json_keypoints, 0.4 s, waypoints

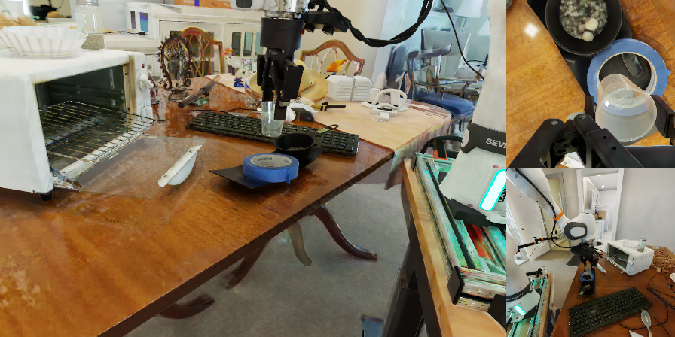R 401 50 134, 0 0 -100, -64 77 0, 51. Camera 255 670 307, 25 -87 -42, -95 -31 6
{"arm": {"points": [400.2, 50.1, 254.0, 423.4, 23.1, 134.0, 377.8, 77.9, 134.0]}}

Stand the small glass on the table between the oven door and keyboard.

{"arm": {"points": [533.8, -34.0, 236.8, 544.9, -45.2, 116.8, 523.4, -23.6, 116.7]}}
